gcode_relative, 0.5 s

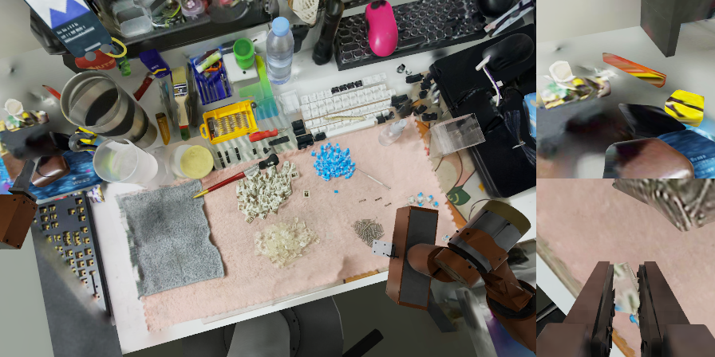R 270 -283 36, -1 -11 -99, 99 -17 1, 7. L 421 465 129, 93 0 -36, -1 -100 -3, 84. Camera 322 -42 694, 14 2 -99, 1 -100 -2

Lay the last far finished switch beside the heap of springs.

T1 G91 G1 X-5.8 Y2.7 Z-16.4 A0.3 B-0.3 C-0.4 S22.0
T2 G91 G1 X0.0 Y0.0 Z0.0 A0.0 B0.0 C0.0 S83.8
